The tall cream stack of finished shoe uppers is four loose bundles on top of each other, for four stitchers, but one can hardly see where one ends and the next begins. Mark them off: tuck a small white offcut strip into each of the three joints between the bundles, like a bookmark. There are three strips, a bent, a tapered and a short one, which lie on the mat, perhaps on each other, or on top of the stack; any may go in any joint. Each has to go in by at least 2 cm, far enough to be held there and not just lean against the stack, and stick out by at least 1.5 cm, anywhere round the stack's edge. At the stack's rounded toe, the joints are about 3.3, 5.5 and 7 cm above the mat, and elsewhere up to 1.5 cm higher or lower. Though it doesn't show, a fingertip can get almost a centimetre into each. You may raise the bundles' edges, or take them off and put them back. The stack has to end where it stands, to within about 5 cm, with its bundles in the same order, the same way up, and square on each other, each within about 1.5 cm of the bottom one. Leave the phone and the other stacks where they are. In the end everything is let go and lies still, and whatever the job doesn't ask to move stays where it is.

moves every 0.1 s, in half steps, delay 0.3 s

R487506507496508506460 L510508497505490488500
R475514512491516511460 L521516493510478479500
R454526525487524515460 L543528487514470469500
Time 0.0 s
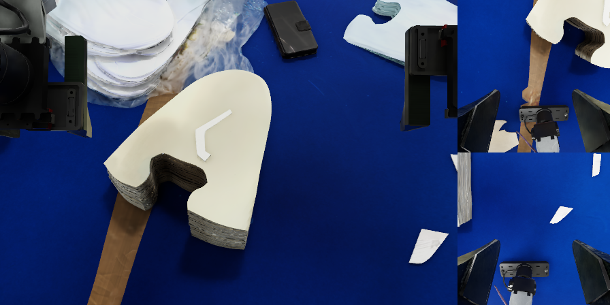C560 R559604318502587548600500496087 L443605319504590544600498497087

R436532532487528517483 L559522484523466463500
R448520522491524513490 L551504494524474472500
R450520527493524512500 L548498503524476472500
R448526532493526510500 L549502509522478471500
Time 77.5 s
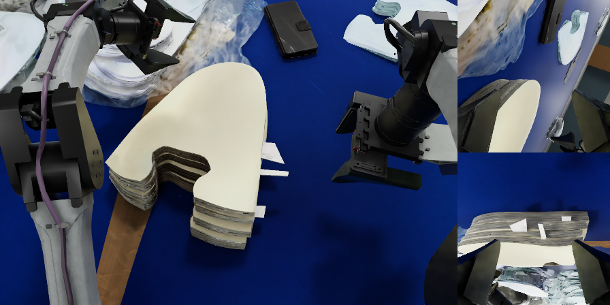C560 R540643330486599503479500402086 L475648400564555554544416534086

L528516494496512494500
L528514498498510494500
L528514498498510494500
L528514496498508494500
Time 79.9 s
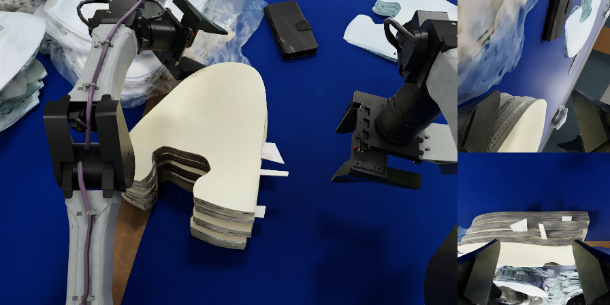C560 R540643330486599503479500402086 L489658403571554545545416531086

L498504498
L498504498
hold
hold
hold
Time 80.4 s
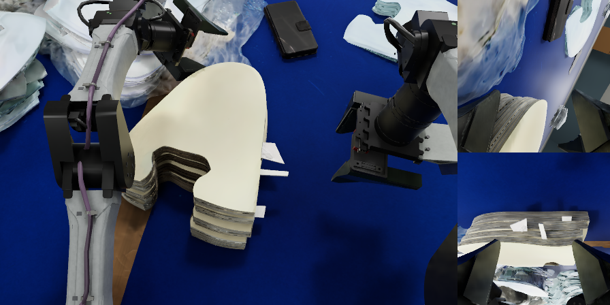C560 R540643330486599503479500402086 L489658403571554545545416531086

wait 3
L509496493500504502500
L519494485500508502500
L527494480500514502500
L536492472500518500500
L536492470500516500500
L528500470498512500500
L520502471496508502500
L516478479504506500500
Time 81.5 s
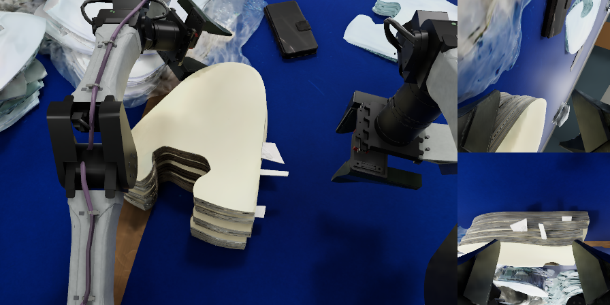C560 R540643330486599503479500402086 L491658402572554543546416529086

L515450489512504501500
L517446485510504501500
L519450487510502501500
L521448487512502499500
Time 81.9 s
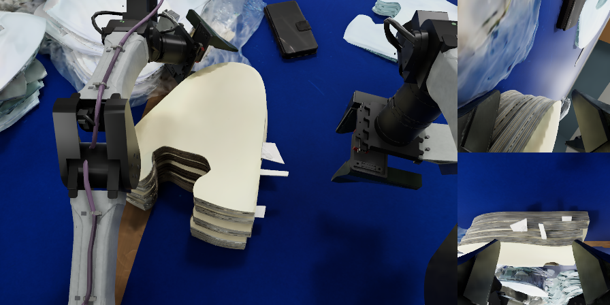C560 R540643330486599503479500402086 L494665397574556537547418532086

L519444493512502499500
L516438499514500499500
L516440499512500501500
L516440497512502501500
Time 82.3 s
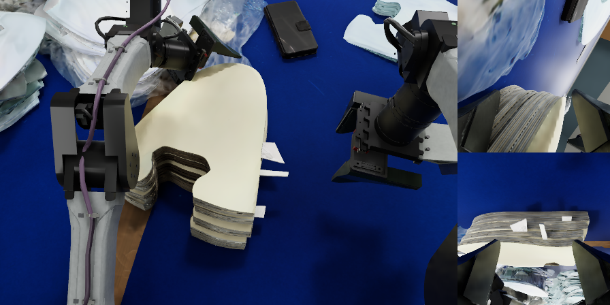C560 R540643330486599503479500402086 L495666394574557536547418532086

L516440497510502501500
L516440497510502501500
L516442497510502501500
L516442497508502501500
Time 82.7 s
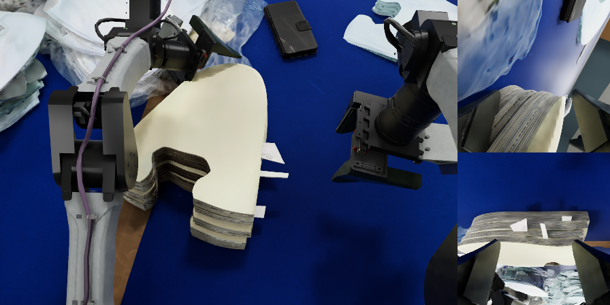C560 R540643330486599503479500402086 L495665394574556537547417531086

L516442497508502501500
L516444497508502499500
L512448497506502498500
L504460496
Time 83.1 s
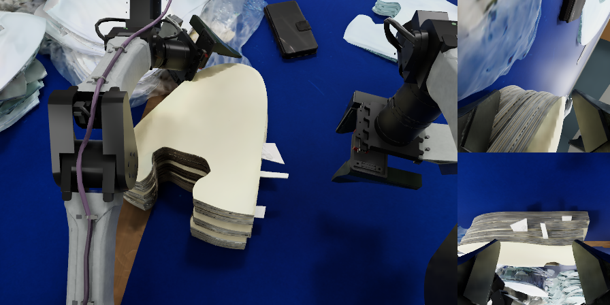C560 R540643330486599503479500402086 L496665394574556537547417531086

L500478498
L496500498
L496518498494500498500
L496520498494500498500
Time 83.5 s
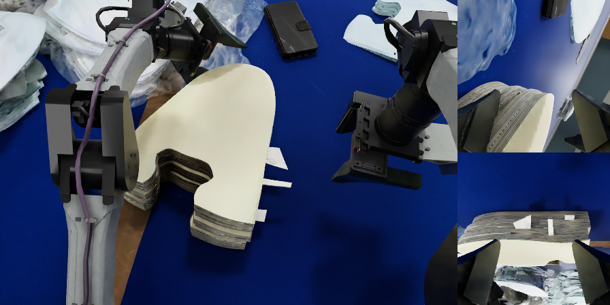C560 R540643330486599503479500402086 L498658394574555539549417526087

L496518498
L496518498
L496518500
L494518500
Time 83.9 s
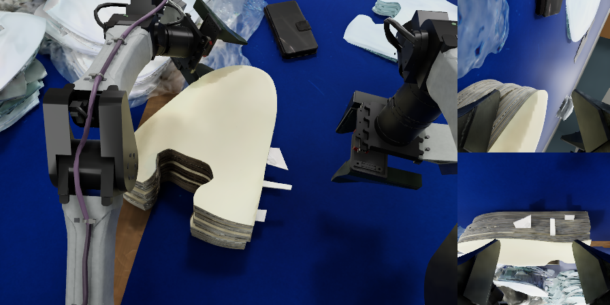C560 R540643330486599503479500402086 L498656394574554540548416525087

L494518500
L496520500
L498518500
L498518500
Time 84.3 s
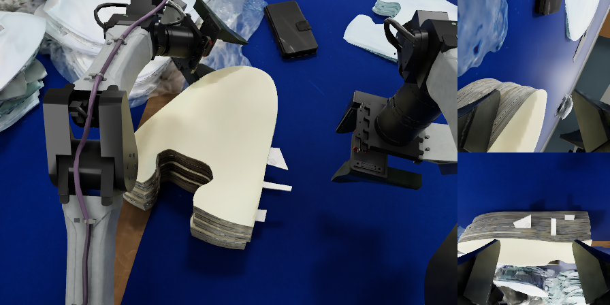C560 R540643330486599503479500402086 L499655394575554539547416525087

L498518500
L500514500
L500510500
L500506502
L498504502
L498504502
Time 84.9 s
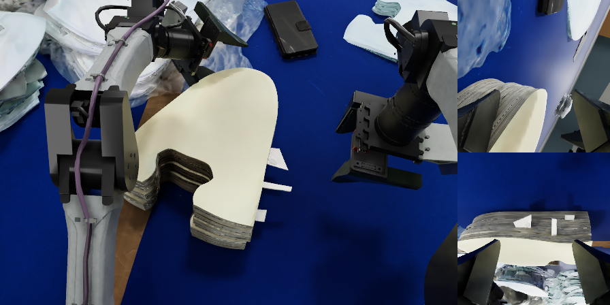C560 R540643330486599503479500402086 L499657393575554538547416526087

hold
hold
R497504514508490501460 L491500513
R494508528516478499460 L484498527
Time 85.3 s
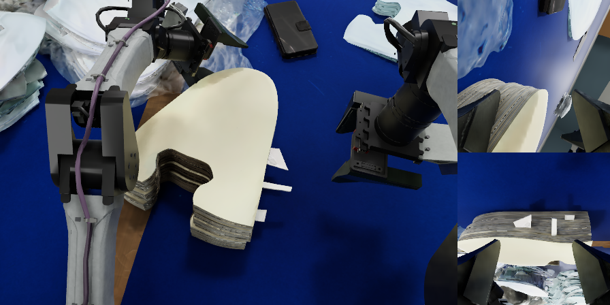C560 R540643330486599503479500402086 L499657393575554538547416527087

R488514553522470500460 L465478516
R483520571526464498460 L444458496
R478522587526464498460 L430440471
R473520592526466498479 L430418465506500502500
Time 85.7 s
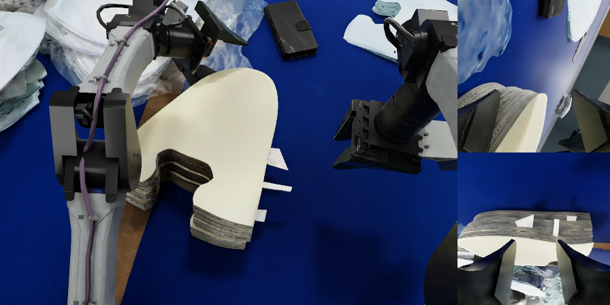C560 R540643331486599505482502402048 L499658395575554538547416527087

R469516594526468498500 L437394455510502503500
R467516594524468498500 L451380456516504503500
R469518594524468496500 L459380459518506503500
R470518590524470496500 L463398461516506503500
